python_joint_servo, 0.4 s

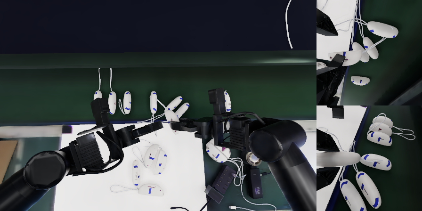R joints 18 -22 12 -110 -41 60 13, 232 -64 79, 18 65 -74, 27 -75 -60, 29. L joints 17 43 -35 -117 96 22 25, 215 18 131, 27 -65 -71, 18 -69 70, 62. Camera 165 19 752, 20 -3 -98, -2 -100 2
right.servo_j([0.310, -0.392, 0.208, -1.926, -0.713, 1.050, 0.234])
right.gripper.move(0.029)
left.servo_j([0.297, 0.751, -0.606, -2.047, 1.671, 0.390, 0.437])
left.gripper.move(0.062)

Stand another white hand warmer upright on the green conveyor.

right.servo_j([0.412, -0.225, 0.127, -2.117, -0.562, 1.118, -0.283])
right.gripper.move(0.019)
left.servo_j([0.217, 0.903, -0.762, -2.117, 1.262, 0.580, 0.240])
left.gripper.move(0.063)
